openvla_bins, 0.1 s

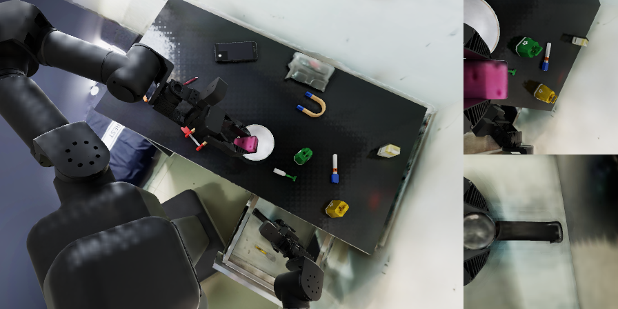R 173 301 971, -15 -7 99, 63 -77 4, 43. L 37 -27 664, 78 46 42, -21 83 -51, 47. Camera 808, 0 -21 -98

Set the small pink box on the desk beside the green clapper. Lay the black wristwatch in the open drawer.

128 128 128 128 128 128 0 141 142 129 133 129 136 8
